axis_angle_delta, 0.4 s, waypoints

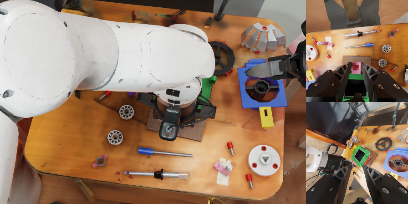R 436 -179 228, 20 74 -65, 34 -67 -66, 30. L 398 -34 101, -2 0 -100, 26 97 0, 24. Camera 95 19 924, 39 -1 -92, -2 -100 0

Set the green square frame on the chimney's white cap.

right position: 0.0 0.0 0.0; gripper: 3.1
left position: 0.0 0.0 -0.2; rotation: -0.52 -0.85 -0.05 1.2; gripper: 0.0
